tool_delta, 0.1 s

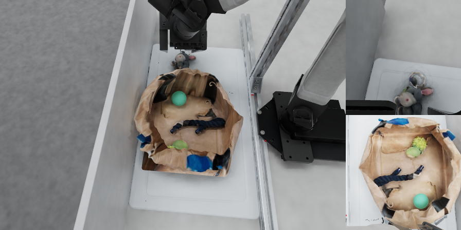R 23 477 461, -10 78 61, 100 7 6, 73. Camera 551, 0 89 46, 100 -1 0

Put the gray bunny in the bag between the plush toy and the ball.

R492506543499511496501
